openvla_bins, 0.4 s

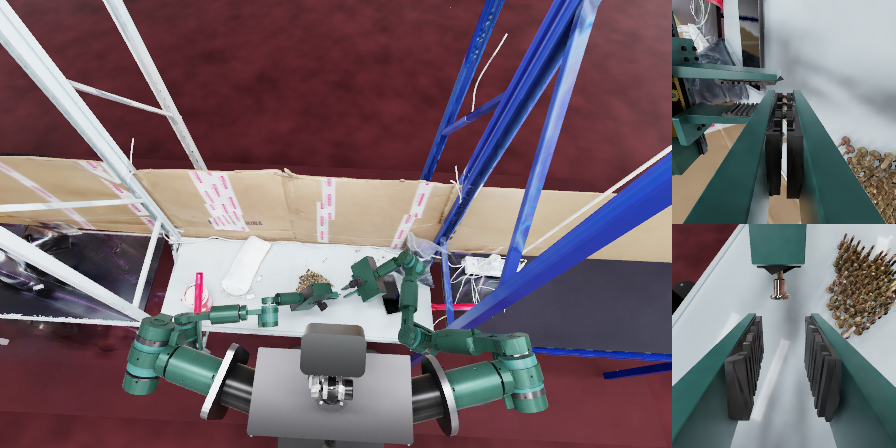R 40 269 1462, -68 51 53, -30 -85 43, 24. L -6 276 1438, 73 8 68, -61 53 60, 3. Camera 1517, 1 -46 -89

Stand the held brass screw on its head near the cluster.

128 128 128 128 128 128 74 101 138 122 109 77 155 5
